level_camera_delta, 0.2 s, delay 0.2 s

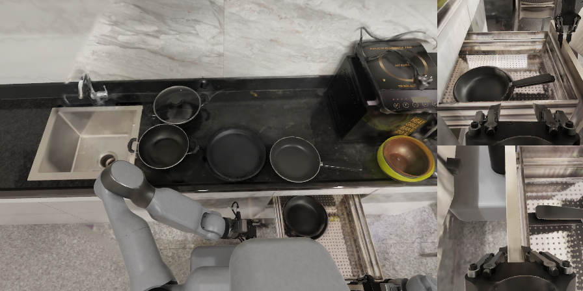R 534 1205 -55, -42 91 0, -2 -1 100, 19. L 191 1086 143, 77 64 -1, 0 -1 -100, 51. Camera 1447, -1 89 46, 100 1 0

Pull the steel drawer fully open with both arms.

R502501487499500500481 L490489517501498500501
